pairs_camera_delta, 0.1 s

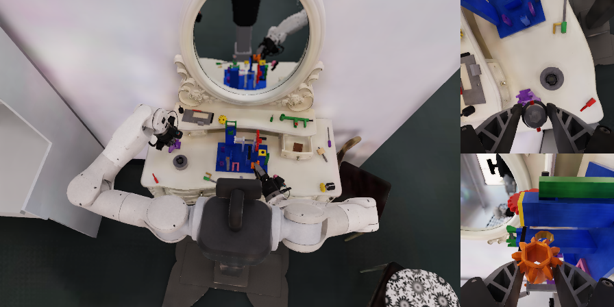R 110 61 1256, -46 -80 39, -1 44 90, 30. L -251 -59 1174, 11 30 95, -34 91 -25, 31. Camera 1242, 1 -47 -88

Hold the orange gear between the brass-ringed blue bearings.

R: position x=+0 y=-4 z=+4 rotation rx=+0.0 ry=-0.2 rz=+0.1 grip=-30 | L: position x=+0 y=+0 z=+0 grip=-31
